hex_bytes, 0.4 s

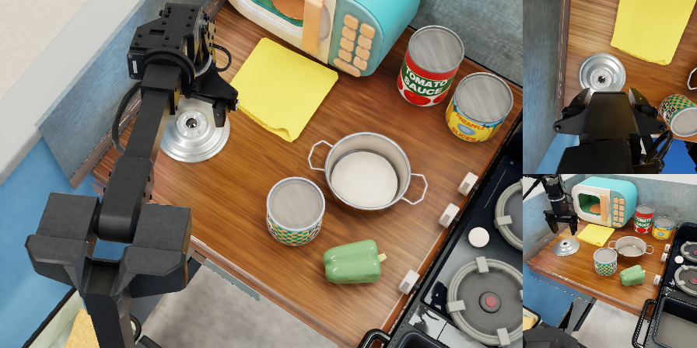R -73 762 423, 1 100 -1, 94 -1 -34, 55. Camera 840, 0 91 41, 100 0 0

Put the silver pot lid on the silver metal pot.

8337B19457EC7C4790000
